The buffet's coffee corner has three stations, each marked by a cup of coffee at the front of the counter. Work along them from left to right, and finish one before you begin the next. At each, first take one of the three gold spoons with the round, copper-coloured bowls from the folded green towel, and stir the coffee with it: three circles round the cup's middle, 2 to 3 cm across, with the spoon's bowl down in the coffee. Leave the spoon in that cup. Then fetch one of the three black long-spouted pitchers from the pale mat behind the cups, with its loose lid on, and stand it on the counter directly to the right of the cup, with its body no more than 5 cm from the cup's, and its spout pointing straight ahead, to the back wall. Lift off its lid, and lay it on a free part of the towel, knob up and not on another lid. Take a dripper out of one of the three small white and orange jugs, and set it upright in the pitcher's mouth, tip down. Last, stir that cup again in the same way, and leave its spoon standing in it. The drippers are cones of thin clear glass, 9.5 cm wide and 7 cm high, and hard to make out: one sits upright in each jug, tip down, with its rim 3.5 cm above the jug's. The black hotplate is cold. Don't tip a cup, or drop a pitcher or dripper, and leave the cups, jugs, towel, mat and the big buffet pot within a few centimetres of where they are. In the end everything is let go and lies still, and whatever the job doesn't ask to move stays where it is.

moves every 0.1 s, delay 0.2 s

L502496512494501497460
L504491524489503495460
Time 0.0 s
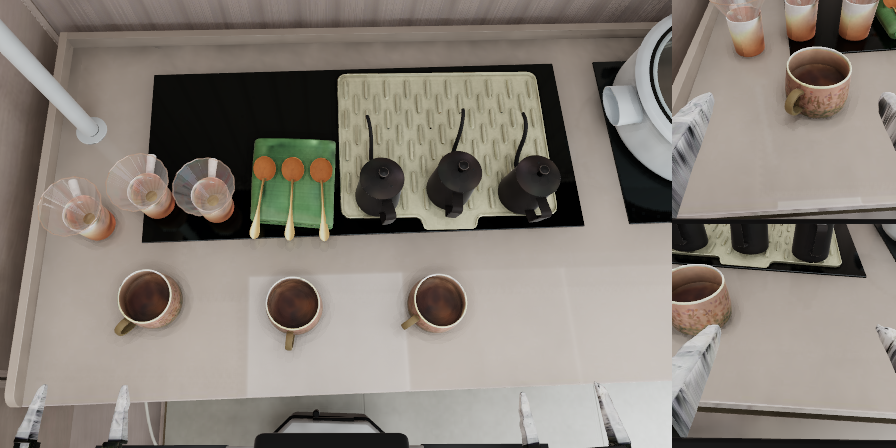C572 R585682248493517598600497508101 L422681248499515599600504500101

L508493533485504495460
L515498537482506496469
L514502538482503497481
L516503539484503498493
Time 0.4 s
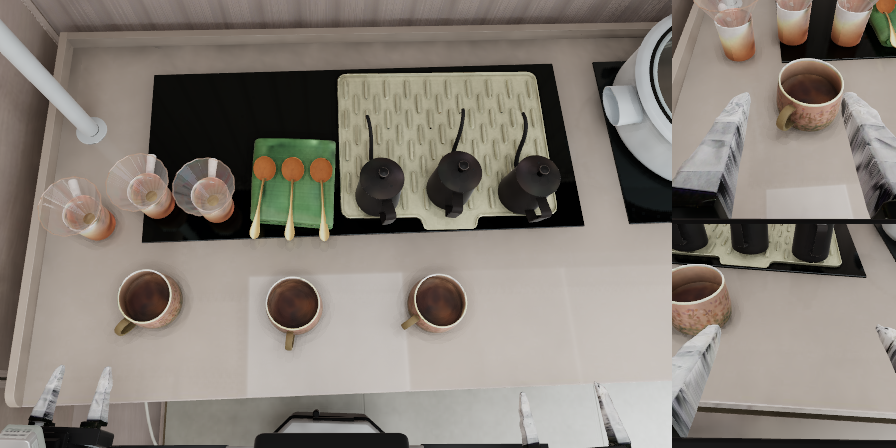C572 R585682248493517598600497508101 L423677256503524597600498498051

L522506538485506499500
L520507537487503500500
L521508536488503500500
L523510535489503501500
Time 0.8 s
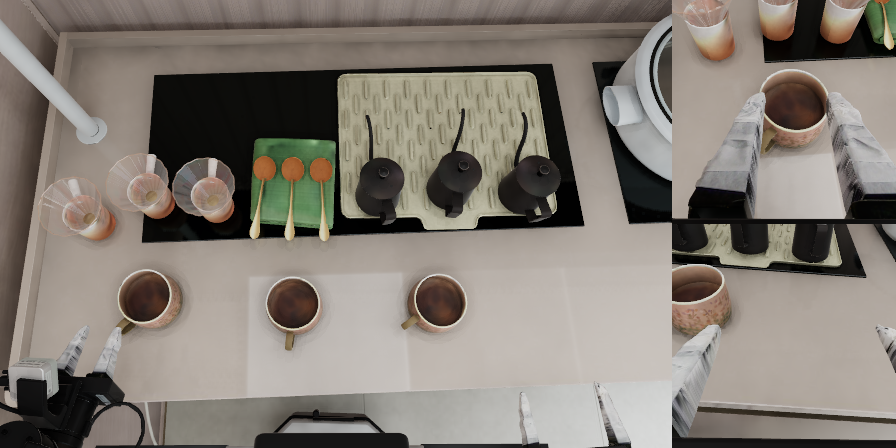C572 R585682248493517598600497508101 L428676269506539592600494496039

L524511534490502501500
L525512533490502501500
L526513531491503502500
L526514530492502502500
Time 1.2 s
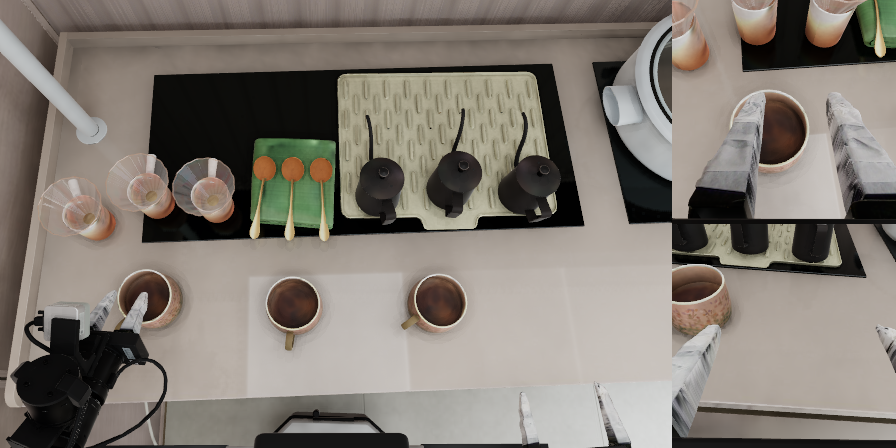C572 R585682248493517598600497508101 L435677281509548587600493494039

L527517528492502502500
L528518528492502502500
L529519526493502503500
L529519525493502503500
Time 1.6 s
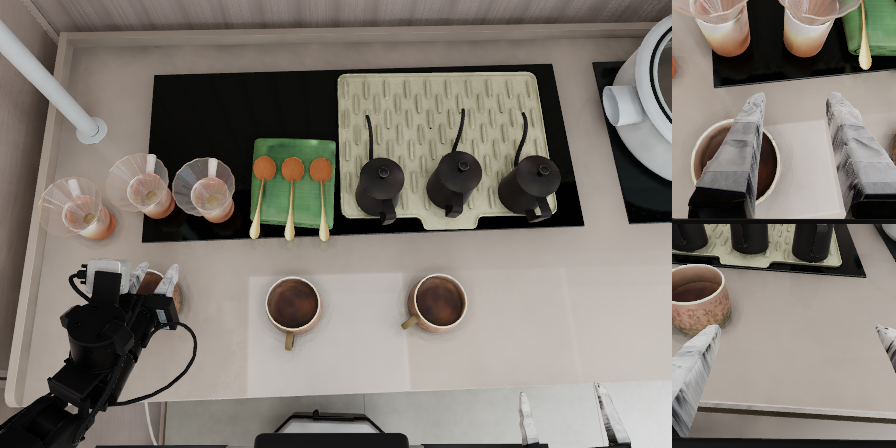C572 R585682248493517598600497508101 L444680291510555583599494492039

L530521523493502503500
L530521522494501503500
L531523521494501503500
L530523518494502503500
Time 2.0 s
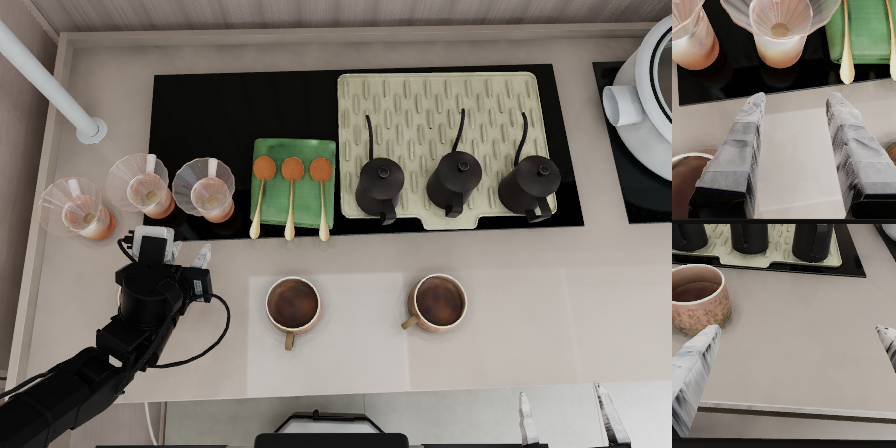C572 R585682248493517598600497508101 L454685300510561579600496491039

L521518512496502502500
L517516509497501502500
L515513509
L516511509498500501500
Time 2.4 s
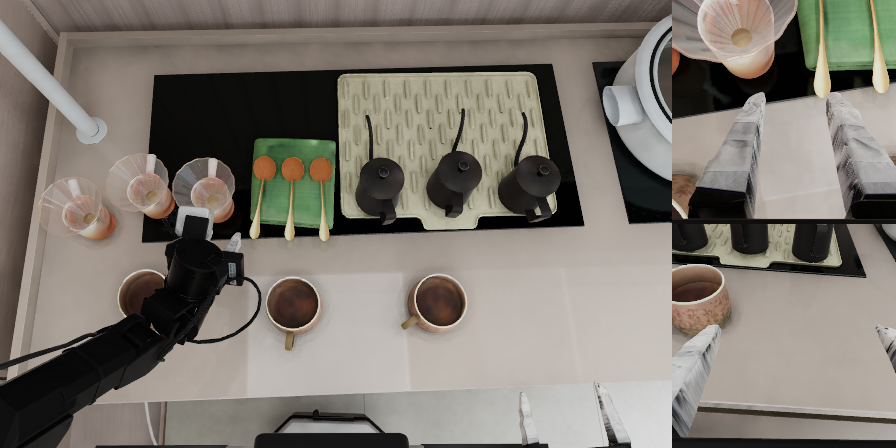C572 R585682248493517598600497508101 L463690306509565575599498489039

L513511507
L509508505498501501500
L507507504
L507505504
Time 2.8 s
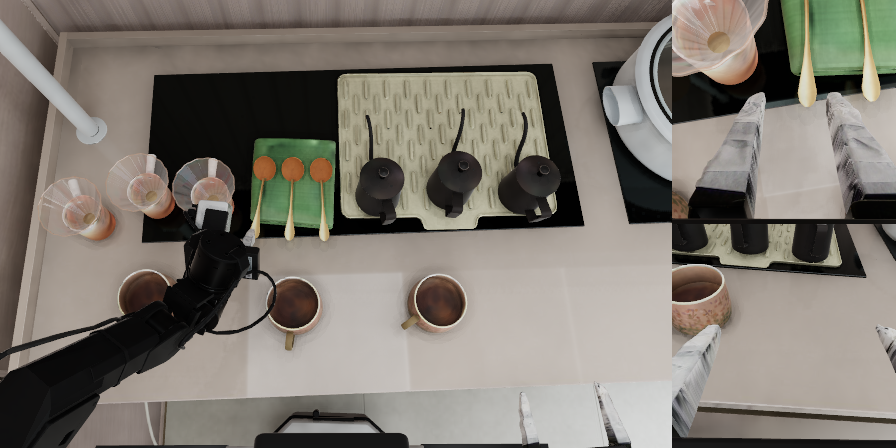C572 R585682248493517598600497508101 L468694308509567574599499489039

L508505504
L508505504499500501500
L507505505
L506505504
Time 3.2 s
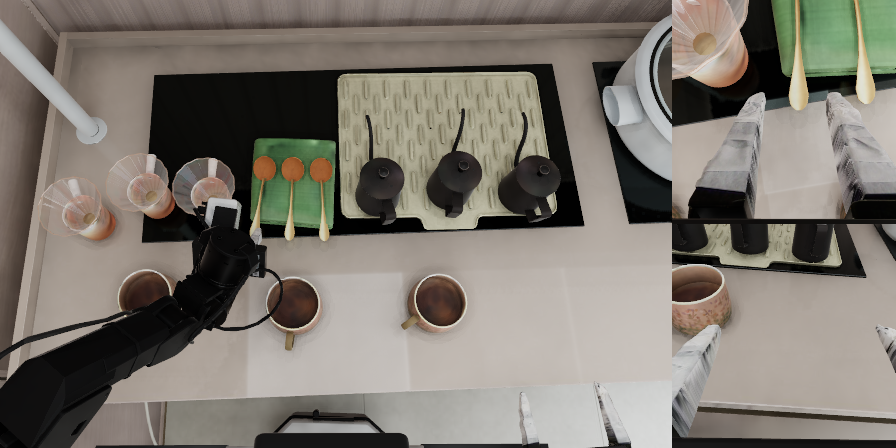C572 R585682248493517598600497508101 L470695309509568573599500488039

L504504502
L502502502
L501500502
hold
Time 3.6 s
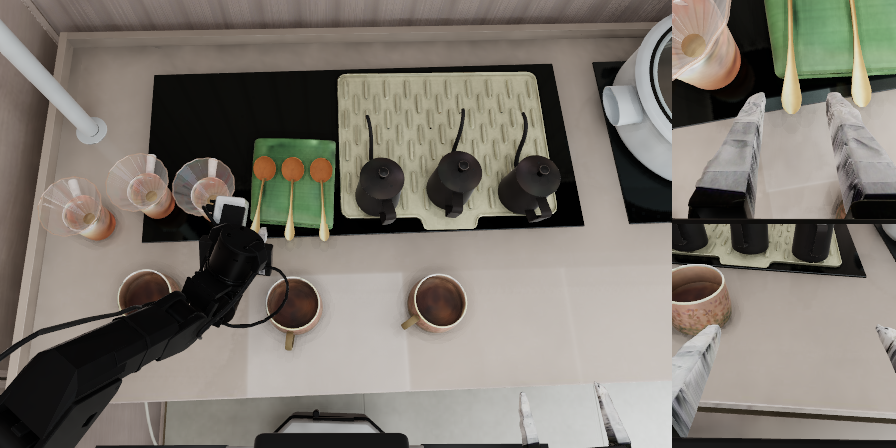C572 R585682248493517598600497508101 L472697310508568572599501488039

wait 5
L500510502
L500520503
L499529502
L497532502
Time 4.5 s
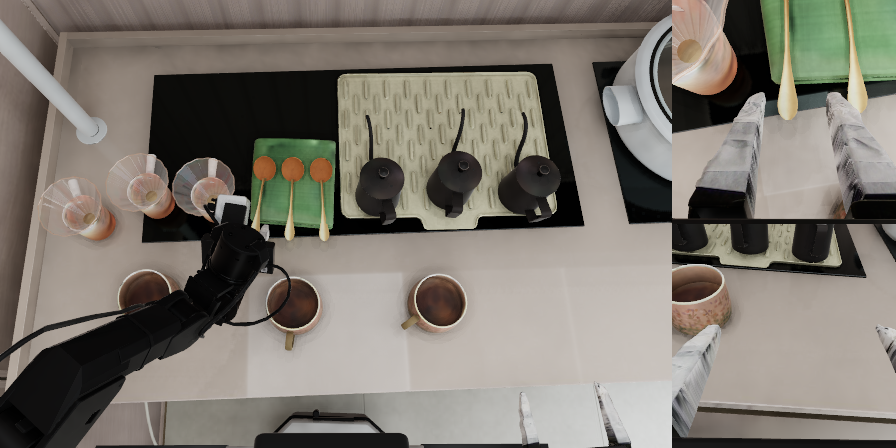C572 R585682248493517598600497508101 L473697311509567574599499488039

L498528504
L499524504
L499518504
L499514503
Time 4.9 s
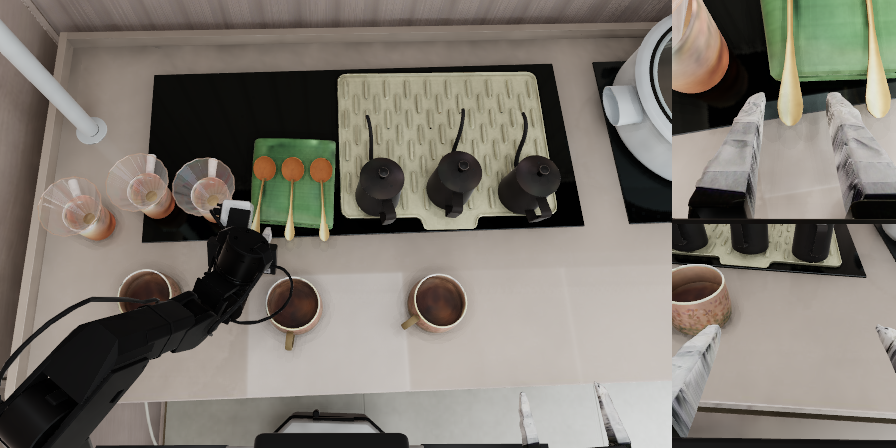C572 R585682248493517598600497508101 L472706313508567574599500489039

L499509501499500501461
L499505500499500500461
L500502500499500500475
L499501500499500500484
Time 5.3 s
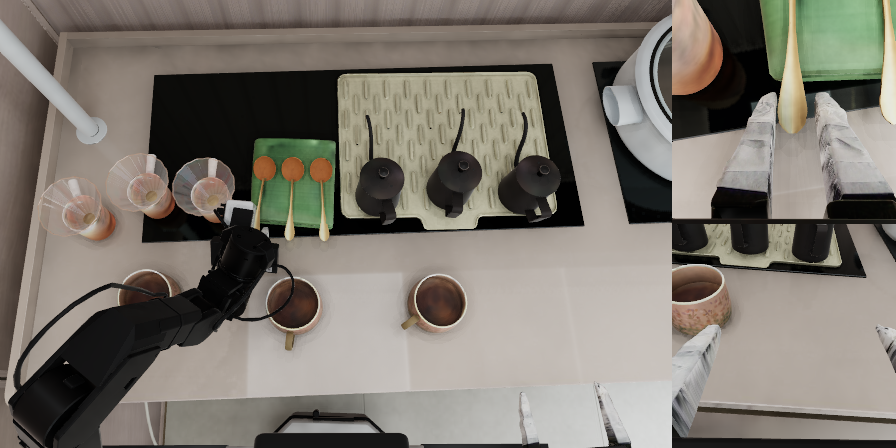C572 R585682248493517598600497508101 L472710314508568573599500489021

L499501500499500500484
L499501499500500500484
L499491499
L500480499
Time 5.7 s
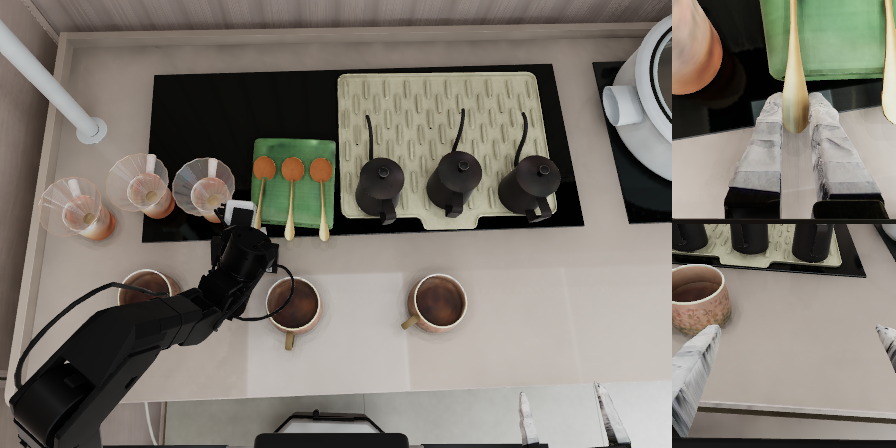C572 R585682248493517598600497508101 L472710314508568573599500489017

L499467494
L501456492
L502464495503500498490
L503477499503501498490
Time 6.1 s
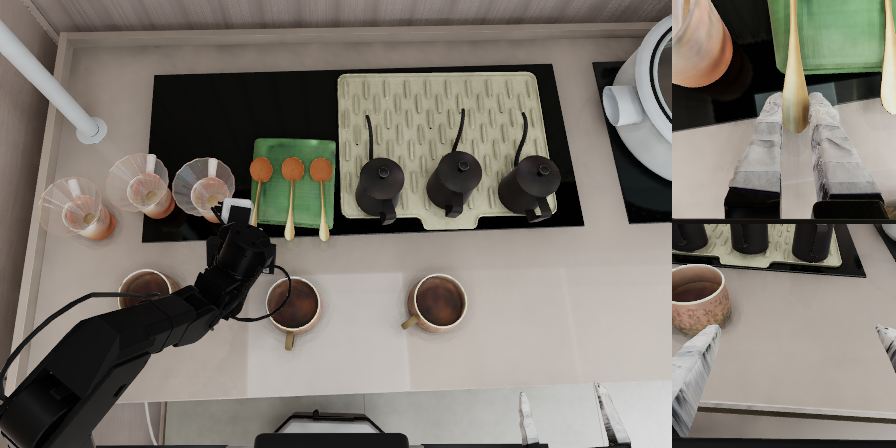C572 R585682248493517598600497508101 L471706312506571570599502490017

L502490500
L501496500
L502497500
L501497500
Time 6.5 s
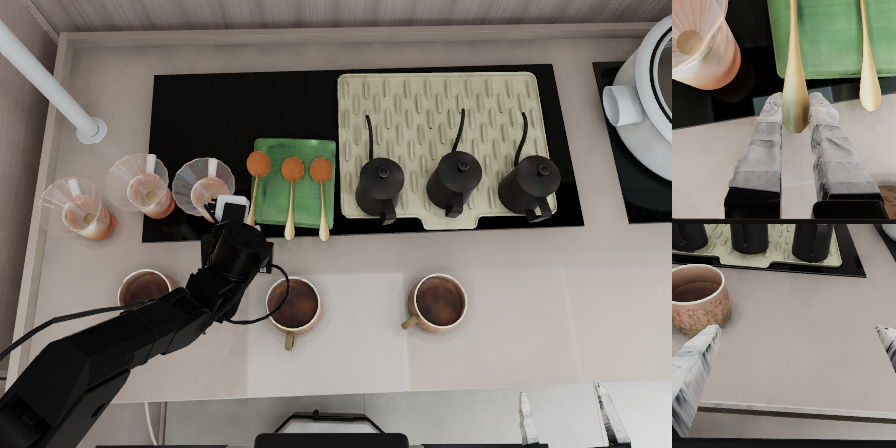C572 R585682248493517598600497508101 L471699311507569572599501490017

L502497500
L501498500
hold
hold
hold
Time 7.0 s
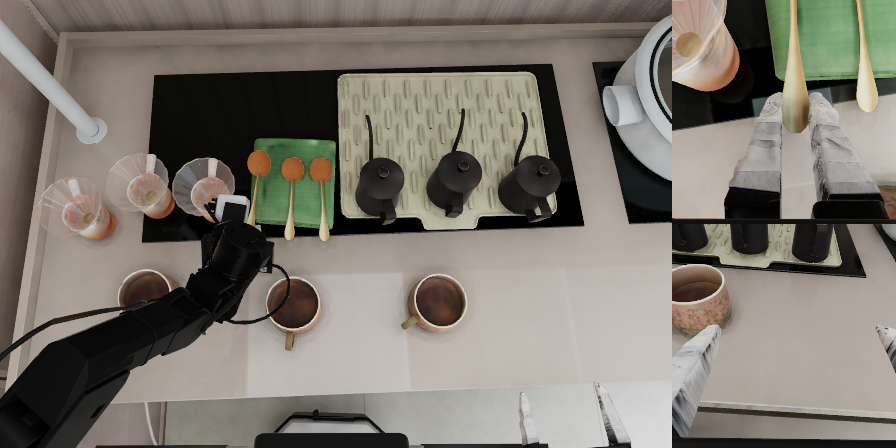C572 R585682248493517598600497508101 L472699311507569572599500489017

L499488498496504505490
L497476496492508510490
L495465494491510511490
L492462492492510511490
L488467487491510512490
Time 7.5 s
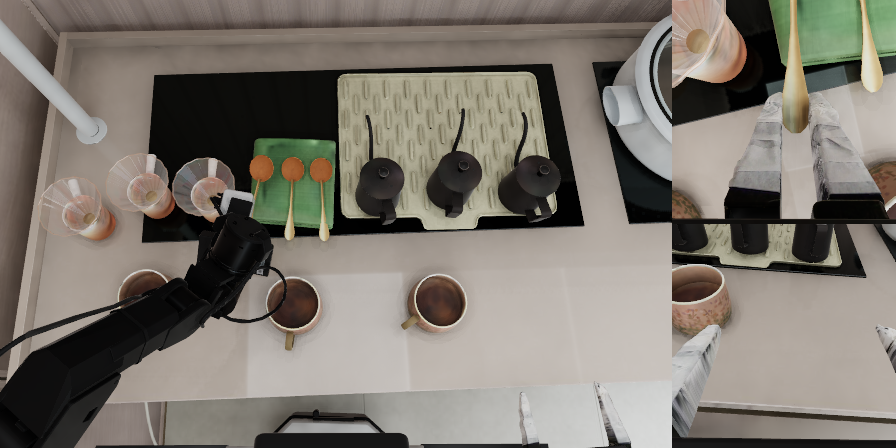C572 R585682248493517598600497508101 L471695309505576565598510481017

L486470485491510512490
L484474482490510512490
L483477481490510512490
L482480481490509512490
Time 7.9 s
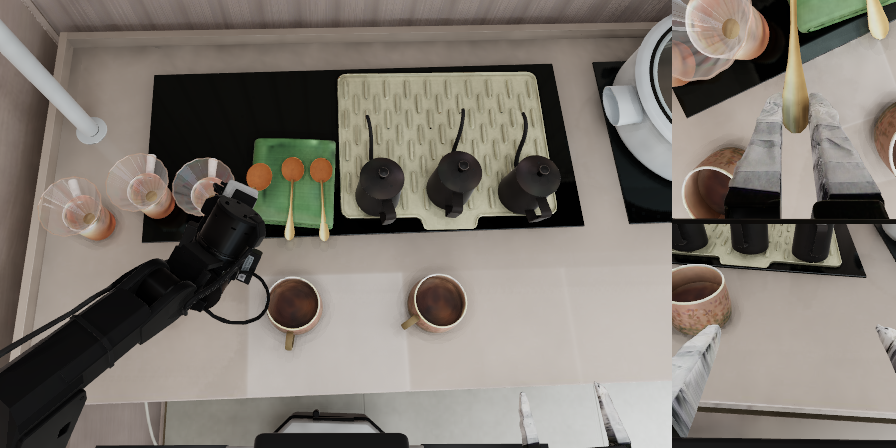C572 R585682248493517598600497508101 L466684302500585553590523463017

L481481480490509512490
L479484480490510513490
L477486481490510513490
L474488483490509514490
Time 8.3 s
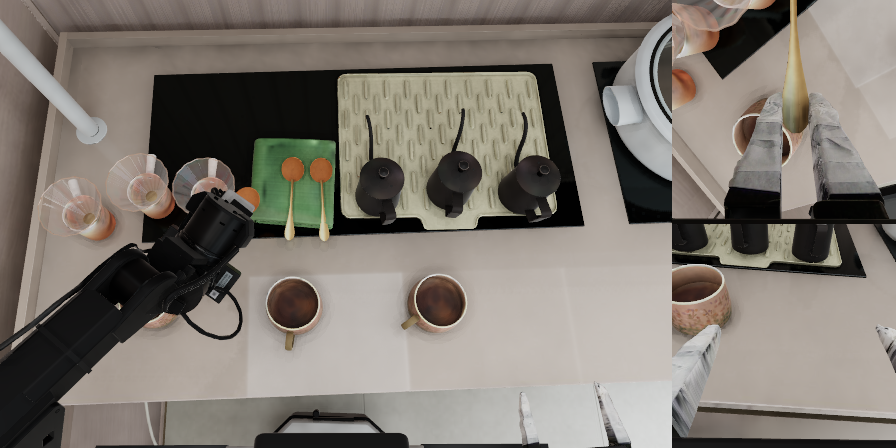C572 R585682248493517598600497508101 L459676293491591540578531446017

L472489484490509514490
L471492485490509514490
L470494486490509514490
L468496487489509513490
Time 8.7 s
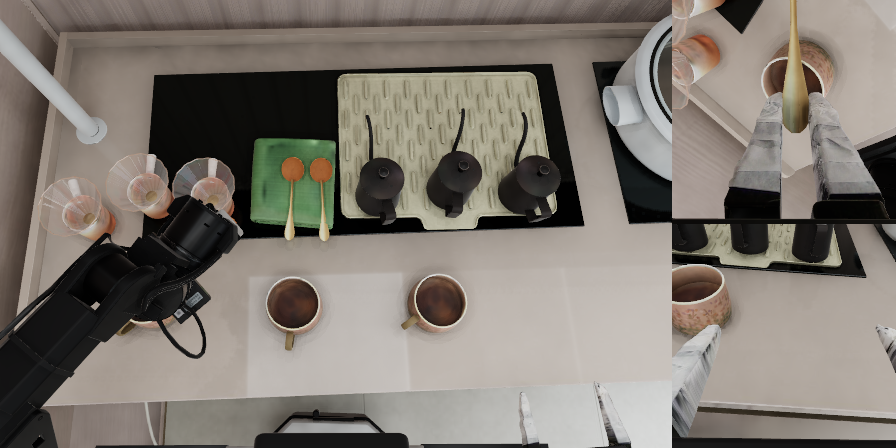C572 R585682248493517598600497508101 L450671286479593529561536430017

L467497487489509513490
L466497488490508514490
L467498489491508513490
L478500493494505508490
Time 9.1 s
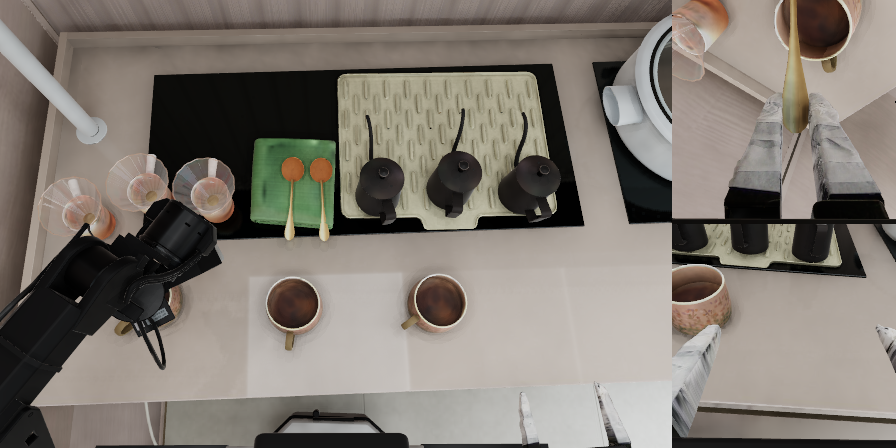C572 R585682248493517598600497508101 L438670280465592519542534416017

L481501493495503507490
L481501493494504508490
L481501493494504508490
L484501494496503506490
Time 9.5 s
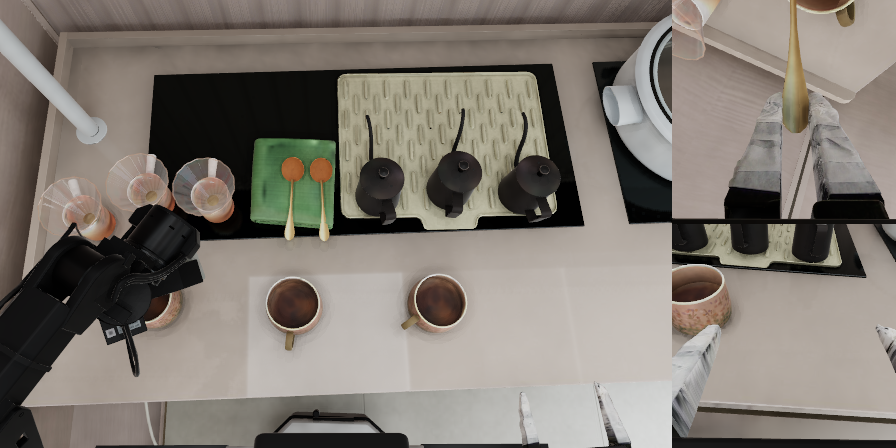C572 R585682248493517598600497508101 L430670277456588515530530410017

L489501496498501504490
L492502497498501503490
L493503499498502503490
L492504498497502504490
